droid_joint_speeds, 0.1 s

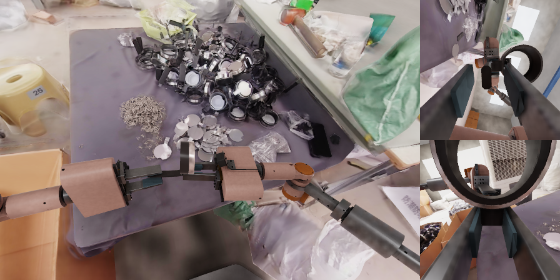R joints 121 -92 -121 -42 118 57 -98, 479 65 158, 21 98 1, 95 -20 -26, 19. L joints -105 -88 93 -68 -89 84 -7, 487 139 152, 5 -100 -7, 24 -5 97, 33. Camera 307 117 575, 49 -25 -83, -27 -96 13

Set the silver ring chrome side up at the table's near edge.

[0.00, 0.00, 0.00, 0.00, 0.00, 0.00, 0.00, 1.00, -0.10, 0.17, -0.12, 0.19, -0.09, 0.17, 0.08, 0.48]
